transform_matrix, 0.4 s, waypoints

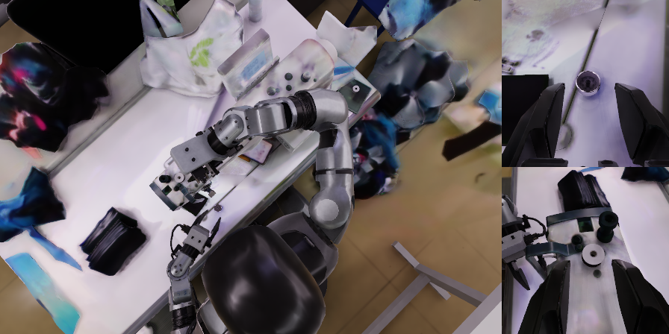R 254 25 270, 10 82 -56, 99 -14 -2, 30. L 147 93 41, 26 -82 -51, -95 -31 0, 38. Camera 147 -59 792, 5 -4 -100, -66 -75 0
right matrix: 0.093 0.991 0.101 0.254 0.556 -0.136 0.820 0.025 0.826 -0.020 -0.564 0.270; gripper: 0.030
left matrix: 0.155 -0.952 0.263 0.147 -0.491 -0.305 -0.816 0.093 0.857 -0.002 -0.515 0.041; gripper: 0.038

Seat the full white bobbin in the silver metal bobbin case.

right matrix: 0.138 0.988 0.073 0.259 0.526 -0.135 0.840 0.043 0.839 -0.077 -0.538 0.248
left matrix: 0.154 -0.953 0.262 0.153 -0.491 -0.304 -0.816 0.079 0.857 -0.003 -0.515 0.009; gripper: 0.039
